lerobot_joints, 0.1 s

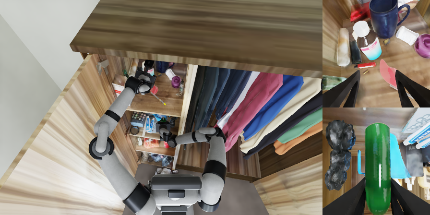R joints -70 13 -106 -91 -78 30 -62, 500 42 -288, 85 -2 -52, 3 100 1, 34. L joints -110 41 -72 -77 108 49 15, 558 123 133, 78 -14 -61, -32 -93 -19, 58. Camera -107 44 860, 54 1 -84, -1 -100 -2
{"right_j1.pos": -70.5, "right_j2.pos": 13.0, "right_j3.pos": -105.7, "right_j4.pos": -91.4, "right_j5.pos": -78.1, "right_j6.pos": 30.5, "right_j7.pos": -62.2, "right_grip.pos": 38, "left_j1.pos": -110.0, "left_j2.pos": 41.0, "left_j3.pos": -72.2, "left_j4.pos": -77.0, "left_j5.pos": 107.5, "left_j6.pos": 48.7, "left_j7.pos": 14.5, "left_grip.pos": 64}

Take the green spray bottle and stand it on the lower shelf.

{"right_j1.pos": -68.6, "right_j2.pos": 12.5, "right_j3.pos": -106.0, "right_j4.pos": -89.4, "right_j5.pos": -80.3, "right_j6.pos": 31.0, "right_j7.pos": -61.7, "right_grip.pos": 0, "left_j1.pos": -110.5, "left_j2.pos": 35.2, "left_j3.pos": -76.5, "left_j4.pos": -68.3, "left_j5.pos": 113.1, "left_j6.pos": 45.8, "left_j7.pos": 15.7, "left_grip.pos": 64}
